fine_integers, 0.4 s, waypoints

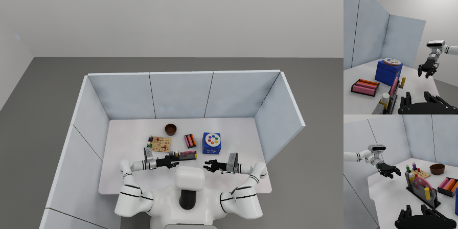R 293 -146 124, 26 87 -42, 89 -38 -26, 29. L 315 47 137, 24 -95 -22, -93 -29 25, 38. Camera -181 45 1381, 57 3 -82, 2 -100 -2
29293,-14595,12422,-18881,-10234,-9687,2871,31480,4704,13679,16686,-9909,10866,3787

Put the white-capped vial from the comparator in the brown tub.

32099,-12592,14199,-19301,-13641,-8008,2790,35114,4607,13877,17832,-13002,9641,3733
